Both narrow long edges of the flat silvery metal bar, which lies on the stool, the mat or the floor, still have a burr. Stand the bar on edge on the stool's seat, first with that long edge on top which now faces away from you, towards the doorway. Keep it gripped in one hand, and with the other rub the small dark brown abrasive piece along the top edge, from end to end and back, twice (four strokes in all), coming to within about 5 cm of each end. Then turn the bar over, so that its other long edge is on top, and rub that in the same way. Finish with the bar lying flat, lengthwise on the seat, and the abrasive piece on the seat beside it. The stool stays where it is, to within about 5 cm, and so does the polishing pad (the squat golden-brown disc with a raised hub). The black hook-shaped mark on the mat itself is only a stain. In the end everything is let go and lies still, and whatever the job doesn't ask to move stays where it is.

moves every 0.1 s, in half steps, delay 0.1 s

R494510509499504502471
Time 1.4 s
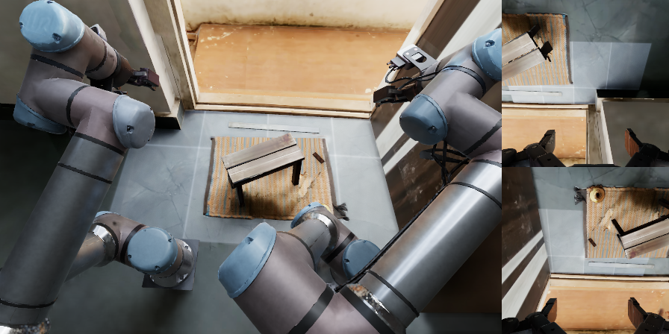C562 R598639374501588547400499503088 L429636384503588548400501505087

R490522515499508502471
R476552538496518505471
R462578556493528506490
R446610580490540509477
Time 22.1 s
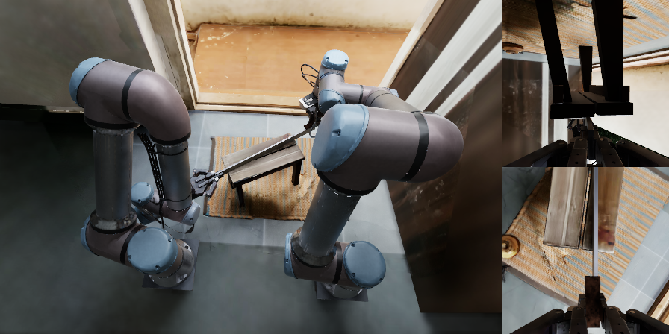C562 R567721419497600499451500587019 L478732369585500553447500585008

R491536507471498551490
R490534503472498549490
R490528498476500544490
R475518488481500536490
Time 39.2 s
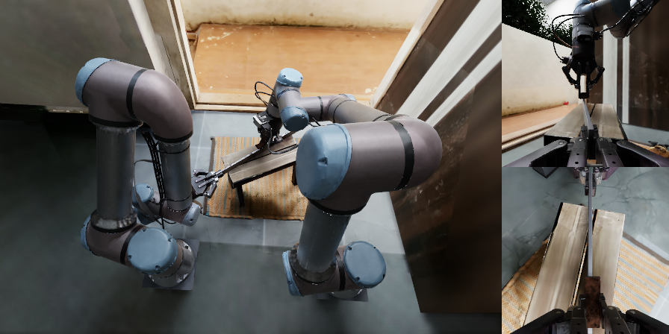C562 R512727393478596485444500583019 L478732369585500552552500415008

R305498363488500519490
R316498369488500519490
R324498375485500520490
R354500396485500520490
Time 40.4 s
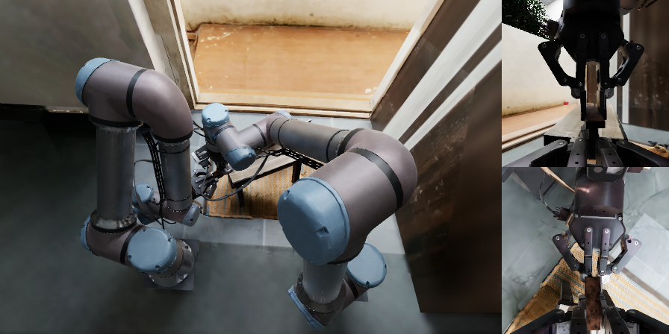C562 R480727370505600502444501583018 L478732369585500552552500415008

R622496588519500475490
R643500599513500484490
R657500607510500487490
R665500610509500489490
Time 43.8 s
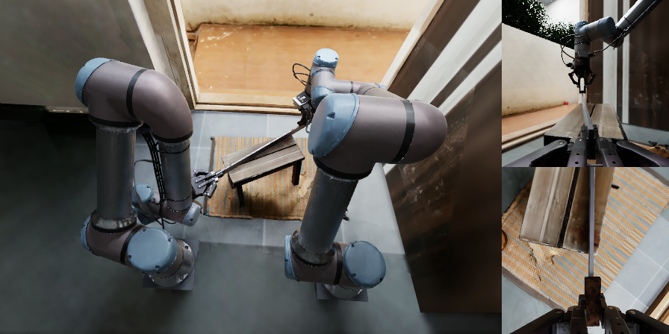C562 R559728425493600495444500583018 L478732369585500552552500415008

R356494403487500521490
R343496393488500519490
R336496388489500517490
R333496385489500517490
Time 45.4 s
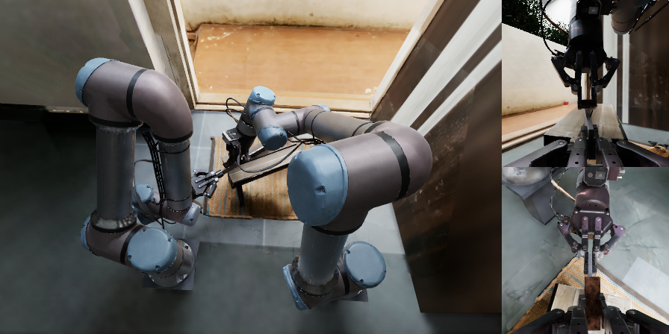C562 R483727373465591477444500583018 L478732369585500552552500415008

R433500451512500481490
R464500472534500449490
R501500498555500417490
R529494520572500397490
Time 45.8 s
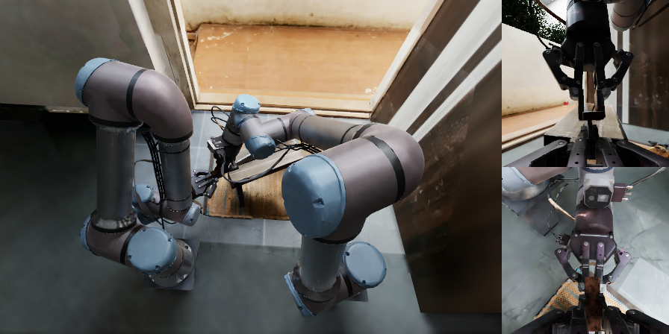C562 R476728367476595482444501583018 L478732369585500552552500415008

R554488541562500415490
R573488555549500438490
R600488573532500459490
R621494585519500475490
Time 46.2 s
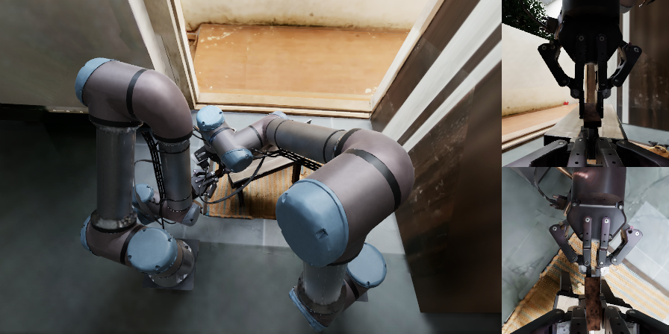C562 R483727373509599506444500583018 L478732369585500552552500415008

R642496596513500484490
R656498604510500487490
R663498609509500489490
R669498611509500489490
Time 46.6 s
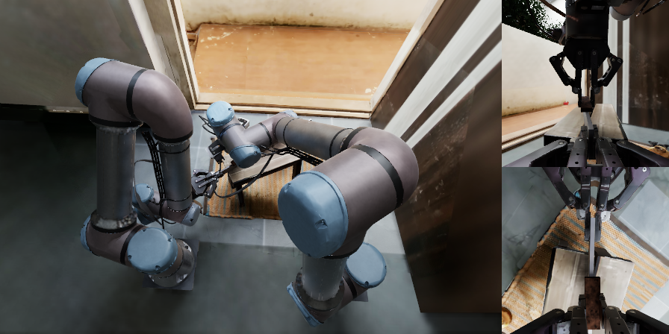C562 R500727385516598511444500583019 L478732369585500552552500415008

R670498612506500490490
R670498612506500490490
R670500612506500490490
R670500612506500490490
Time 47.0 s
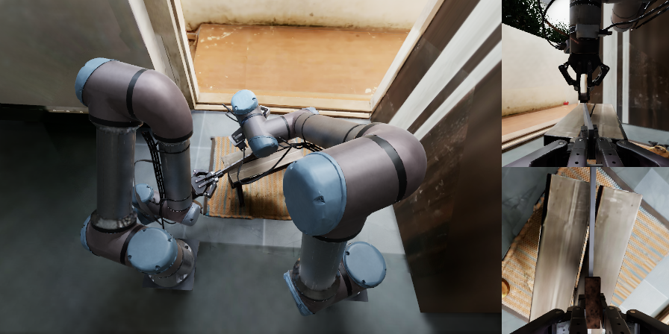C562 R520727399521597514444500583019 L478732369585500552552500415008

R672502613506500490490
R672502613506500490490
R672500615508500490490
R672500615508500490490
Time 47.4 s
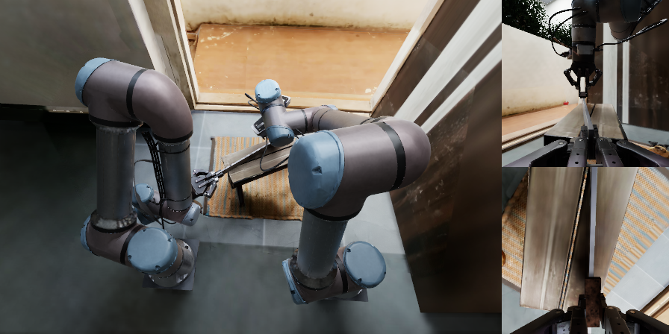C562 R540727412525595517444500583018 L478732369585500552552500415008

R663500609508500490490
R655500602507500488490
R630500585507500488490
R606500569507500488490
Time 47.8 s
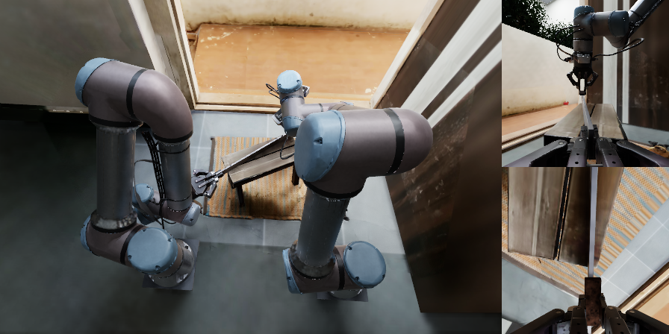C562 R560728425529594520444500583018 L478732369585500552552500415008

R572500546506500491490
R544498529504500495490
R524498516
R510498508
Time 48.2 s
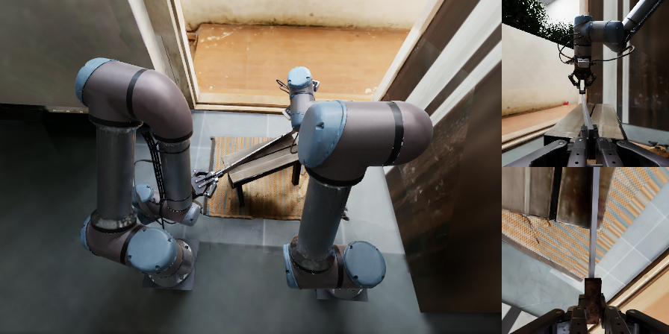C562 R568728431532592522444500583018 L478732369585500552552500415008

R505498504
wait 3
R500494500499500502490
R498488499496500505490
R493474495490500513490 L500500500510500506492
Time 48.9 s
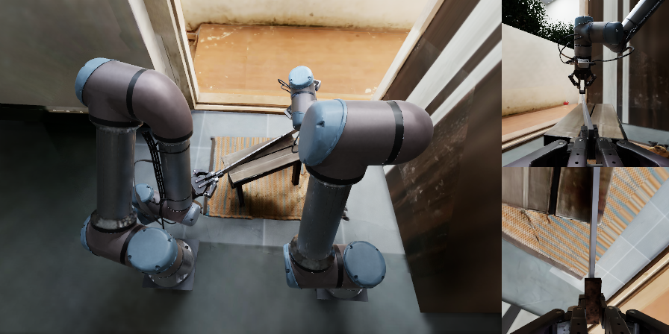C562 R569728431532592522444500583018 L478732369585500552552500415008

R489460491488500519490 L500498500521500513492
R477454478487502523490 L500498500546500530492
R469454466486504524490 L500496500571500544492
R458462449487506521490 L500496500598500561492
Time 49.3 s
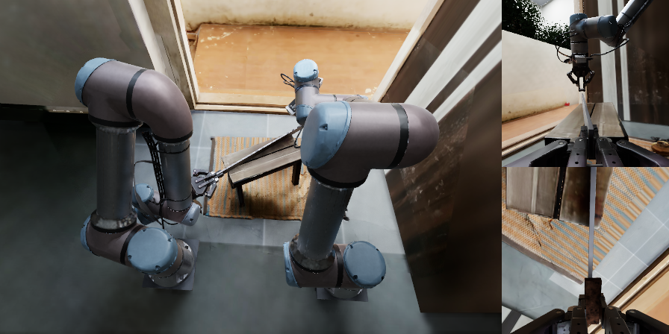C562 R567724429525596517444500583018 L478732369585500552552514416008

R450472437490508515490 L500494500618500571492
R446482426493510512490 L500496500631500581492
R442492418494512509490 L500496500639500584492
R441496416497512507490 L497498503639502584492
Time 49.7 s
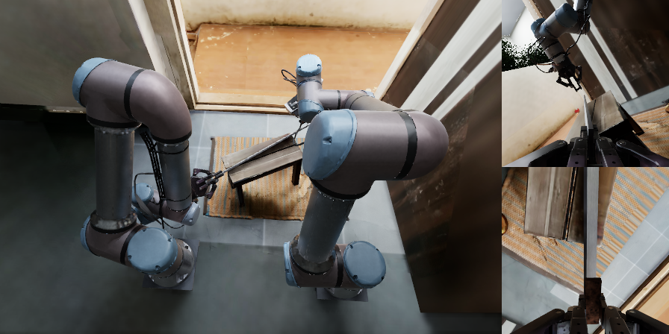C562 R561720422519597512447500585018 L478732369585500552539566436008

R440498413498512506490 L493498506637504581492
R440500413498512506490 L477500521619510568492
R440500413496512505490 L463502533600518556492
R440500413496512505490 L448508544569524537492
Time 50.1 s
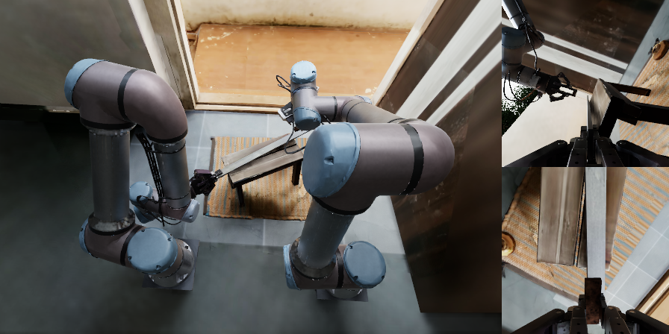C562 R555720412517598510452499588018 L477732370587500550511598481008

R441500411496512505490 L438510553545528522492
R441500411498512506490 L443514544525524512492
R441500411498512506490 L453516535513520505492
R442502414498512506490 L468514521506512502492
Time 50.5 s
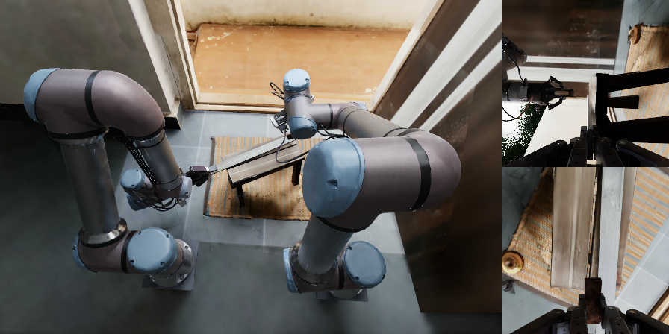C562 R548720402515598508456500590018 L470733376591500541500600499008

R441504416498512506490 L482516512502508501492
R450514426499510504490 L489510506502504501516
R456524437499510504490 L495508502500502500516
R470540456499506502490 L497504501500500500516
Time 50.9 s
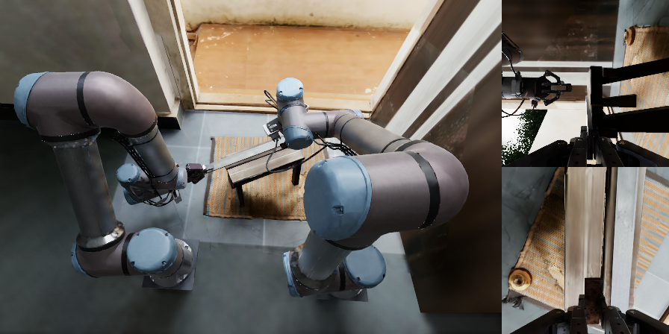C562 R541721392514599506461500592018 L468735377593500538500600500008

R480552470 L497502501500500500516
R488562482 L497502501500500500512
R494568489 L499500502
R496564494 L500500500
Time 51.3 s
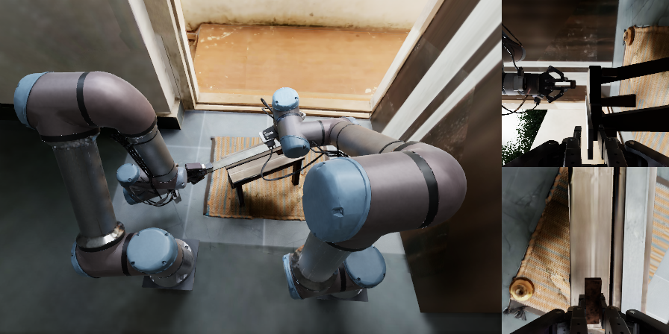C562 R539728389514599506462499593018 L468735377593500538500600500023

R497556497
R497542497
R497530497
R497518497497500501516
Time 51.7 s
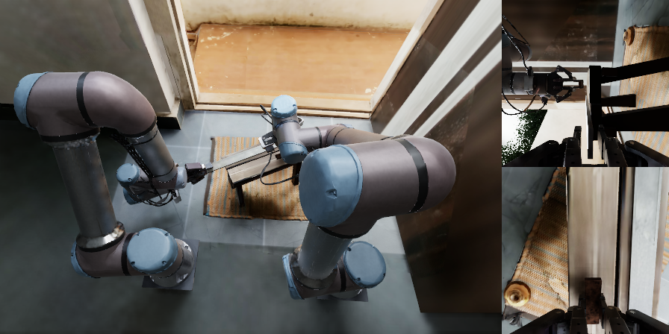C562 R539734389514599506462499593018 L468735377593500538500600500023

R497512497497500501516
R497506497497500501516
R499504497500500500516
R498502499500500500516
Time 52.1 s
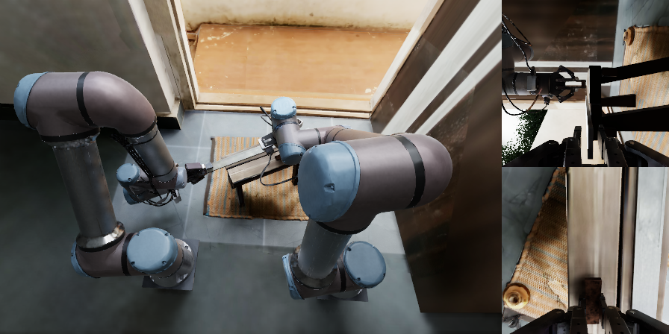C562 R539735389513599505462500593033 L468735377593500538500600500023

hold
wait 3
R499490497 L493500497
R499480497 L485500494
R501452498 L465500486
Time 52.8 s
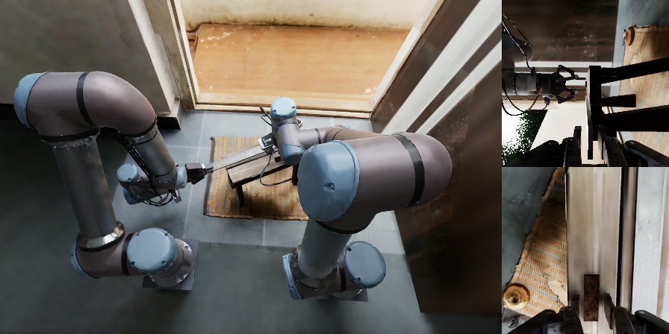C562 R539735389513599505462500593034 L468735377593500538500600500023

R500426500 L446500478
R500408500 L432500475
R500396500 L423500471
R500406500 L432500475
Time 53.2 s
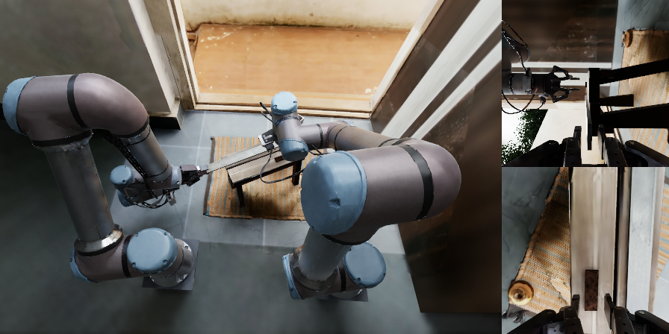C562 R539727389513599505462500593034 L461735374593500538500600500023

R500420500 L442500479
R500444500 L460500486
R500466500 L475500492
R500480500 L486500497
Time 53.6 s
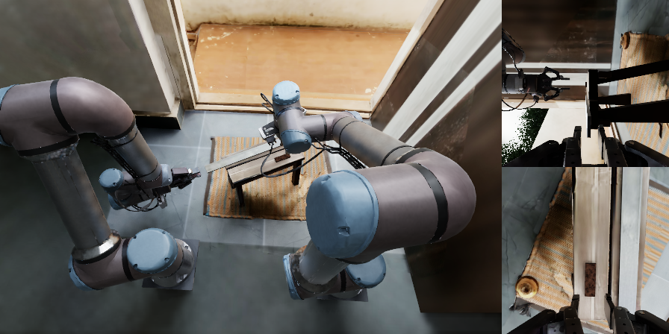C562 R539718389513599505462500593034 L455735372593500538500600500023

R500490500 L494502500
R500494500 L497502501
R500496500 L500502500
R500496500
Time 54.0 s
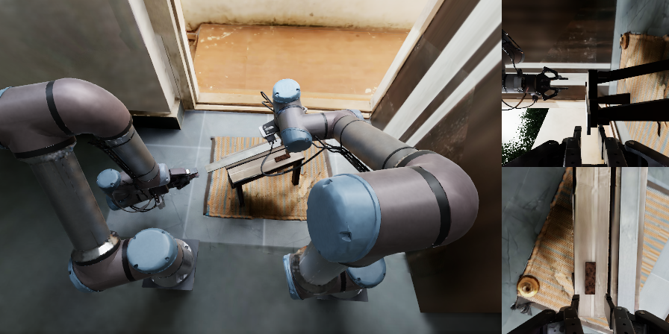C562 R539717389513599505462500593034 L454735372593500538500600500023

R499496502
hold
hold
hold
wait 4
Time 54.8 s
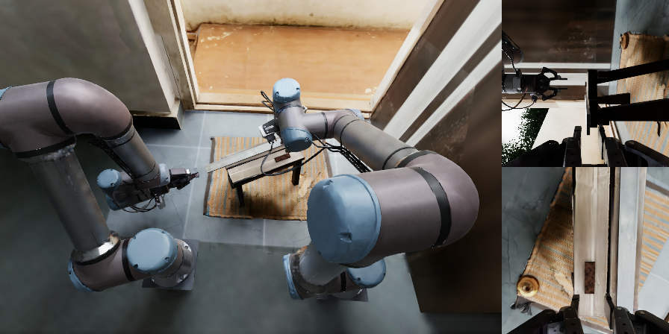C562 R539717389513599505462500593034 L454735372593500538500600500023

hold
hold
hold
hold
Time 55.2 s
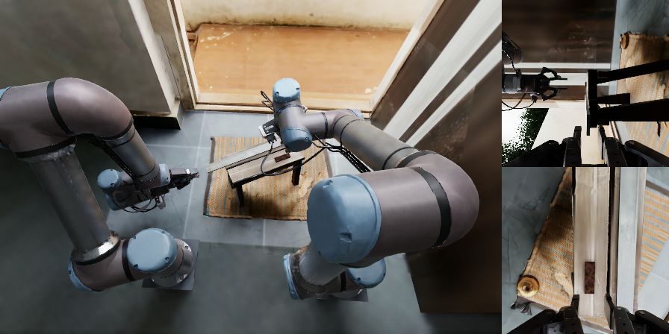C562 R539717389513599505462500593034 L454735372593500538500600500023

hold
hold
hold
hold
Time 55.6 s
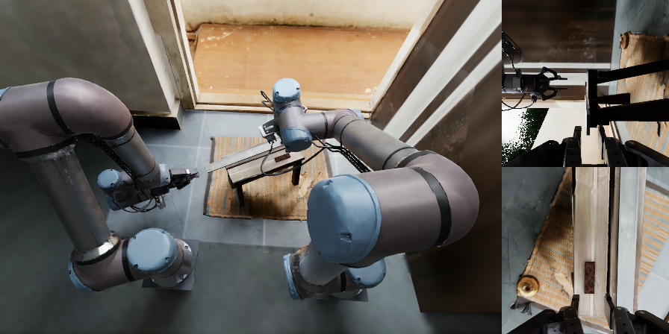C562 R539717389513599505462500593034 L454735372593500538500600500023

hold
hold
hold
hold
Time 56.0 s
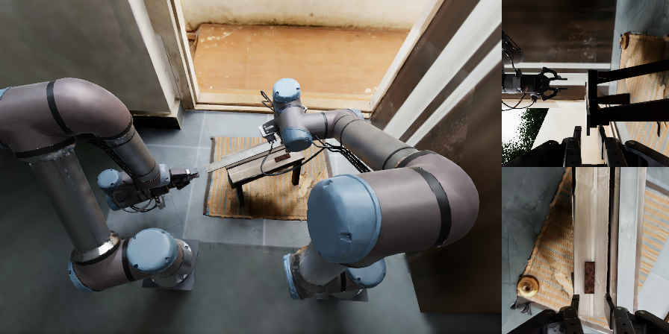C562 R539717389513599505462500593034 L454735372593500538500600500023

done
